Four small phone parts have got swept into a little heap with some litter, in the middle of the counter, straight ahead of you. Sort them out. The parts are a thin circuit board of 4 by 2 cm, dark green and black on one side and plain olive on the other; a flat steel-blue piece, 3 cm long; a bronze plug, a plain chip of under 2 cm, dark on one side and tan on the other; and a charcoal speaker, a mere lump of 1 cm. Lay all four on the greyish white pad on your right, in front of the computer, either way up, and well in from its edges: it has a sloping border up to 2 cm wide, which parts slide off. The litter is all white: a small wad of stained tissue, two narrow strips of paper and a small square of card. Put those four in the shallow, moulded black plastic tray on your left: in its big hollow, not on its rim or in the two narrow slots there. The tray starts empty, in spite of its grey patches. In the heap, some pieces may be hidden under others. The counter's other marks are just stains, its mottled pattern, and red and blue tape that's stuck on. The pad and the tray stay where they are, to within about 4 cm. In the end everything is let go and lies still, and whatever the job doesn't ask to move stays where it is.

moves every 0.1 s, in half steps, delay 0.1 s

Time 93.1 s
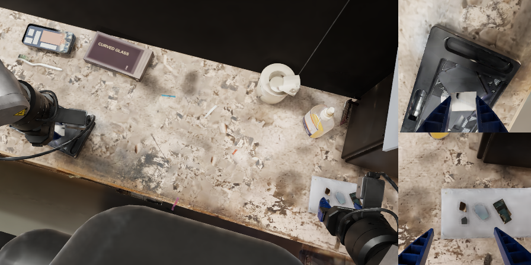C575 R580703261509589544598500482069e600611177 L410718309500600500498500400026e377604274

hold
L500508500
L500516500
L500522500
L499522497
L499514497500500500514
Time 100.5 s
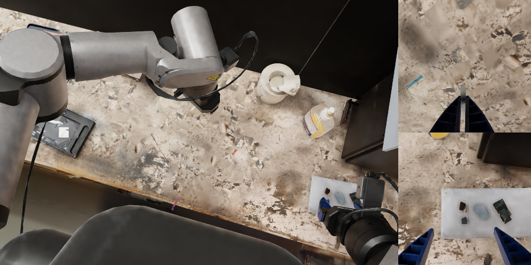C575 R580703261509589544598500482069e600611177 L499706323500600500572500431005e443613300

hold
L495502502498498499497e493502501
L473512508497490496497e471506502
L440524513494476494497e439514503
L405536514492466493497e409518500
L377542512490458492497e386518492
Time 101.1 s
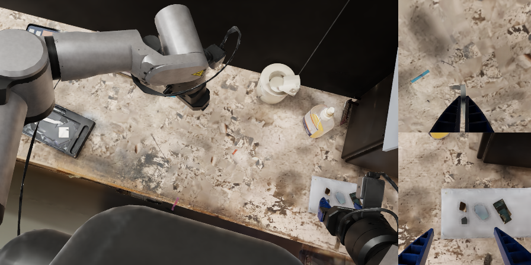C575 R580703261509589544598500482069e600611177 L491709325503600498579497439005e435615300

L350544506492452493497e368514479
L330540497493446496497e359506465
L315534487494446499497e358494451
L306524479496446503497e362482439
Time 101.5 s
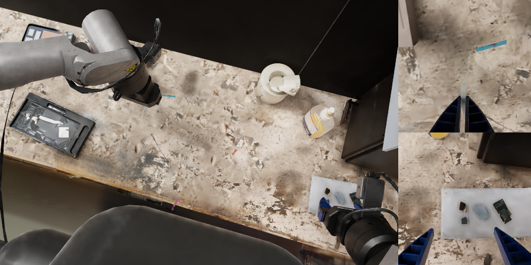C575 R580703261509589544598500482069e600611177 L461717326508600495595491470005e409616295

L305512467500448504497e372468429
L312500460501452507497e389454427
L327490454501458510497e411446430
L351482456501464510497e430444436
